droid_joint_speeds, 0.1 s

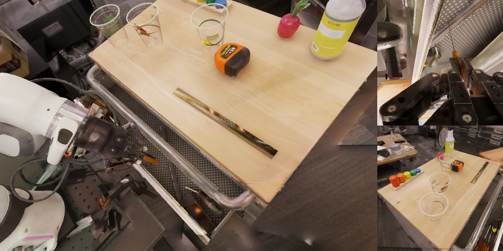R joints -56 -78 133 -169 109 153 49, 300 -106 -25, 33 -62 -71, 94 23 24, 11. Camera 320 -372 451, 20 46 -86, 71 -68 -20

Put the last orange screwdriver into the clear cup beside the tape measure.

[0.00, -0.15, 0.26, 0.06, 0.50, 0.14, -0.08, 1.00]
